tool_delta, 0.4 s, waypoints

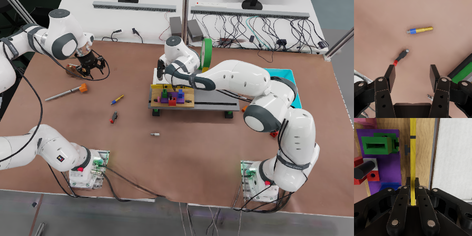R -3 911 627, 3 100 3, 1 -3 100, 8. L -428 783 603, -1 100 -1, 81 1 58, 53. Camera 1113, 1 91 41, 100 -1 0

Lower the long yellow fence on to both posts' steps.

R505485503503502502492 L499479509498501507499
